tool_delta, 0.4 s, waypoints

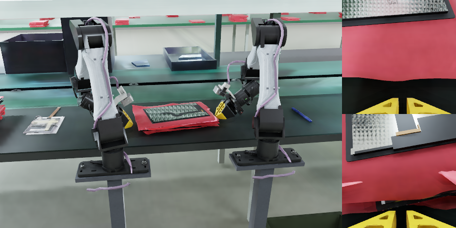R 185 503 1152, -78 61 -11, -14 1 99, 8. L -155 496 1064, 79 59 17, 22 -2 -97, 6. Camera 522, 0 40 92, 100 0 0

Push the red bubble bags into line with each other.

R509499506500504501499 L513498514500502501501
